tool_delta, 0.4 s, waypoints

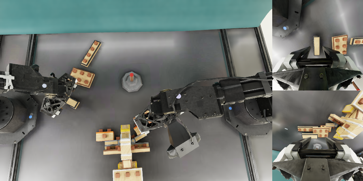R 73 576 85, 1 100 0, -87 1 -49, 60. L -273 662 172, -23 97 11, 44 0 90, 51. Camera 704, 1 96 29, 100 -1 0

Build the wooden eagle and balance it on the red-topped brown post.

R498499499500500500501 L502499504501501501499
